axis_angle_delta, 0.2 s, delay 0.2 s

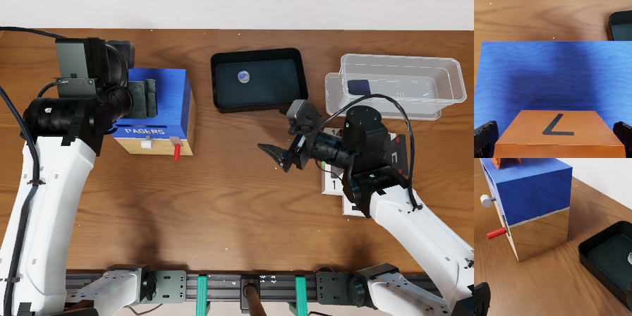R 324 -43 205, 47 83 -31, 87 -50 0, 91. L 379 246 255, 63 -1 -78, -2 -100 0, 79. Camera 62 33 786, 32 0 -95, 1 -100 0

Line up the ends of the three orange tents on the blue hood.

right position: 0.0 0.0 0.0; rotation: 0.19 -0.37 -0.91 0.1
left position: -0.1 0.0 0.3; rotation: -0.07 -0.98 -0.17 0.6; gripper: 6.4
